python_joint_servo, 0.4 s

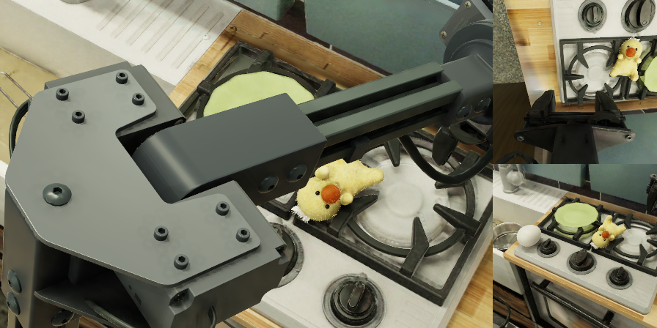R joints -25 17 0 9 68 -26, 343 -138 102, 10 8 -99, 6 99 9, 56. Camera -3 -145 590, 45 27 -85, 51 -86 0
arm.servo_j([-0.433, 0.293, 0.006, 0.158, 1.191, -0.448])
arm.gripper.move(0.056)

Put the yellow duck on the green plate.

arm.servo_j([-0.344, 0.220, 0.118, 0.121, 1.155, -0.309])
